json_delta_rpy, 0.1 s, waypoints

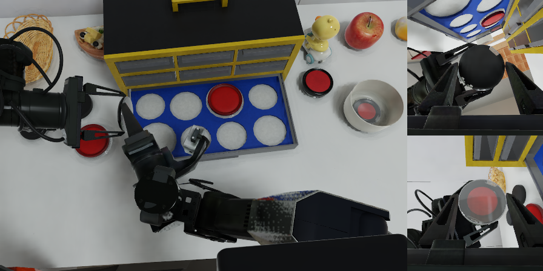R 298 162 147, 93 36 -6, -5 -5 -100, 60. L 305 184 148, 10 -87 -49, 92 -11 38, 61. Camera 74 50 656, 34 -2 -94, -7 -100 0

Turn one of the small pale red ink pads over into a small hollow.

{"right": {"position": {"x": -1.6, "y": 0.3, "z": 0.0}, "rotation": {"roll": -0.2, "pitch": 0.2, "yaw": 0.5}, "grip": 0.50}, "left": {"position": {"x": 0.5, "y": 0.5, "z": 0.9}, "rotation": {"roll": -0.1, "pitch": 0.2, "yaw": -0.4}, "grip": 0.85}}
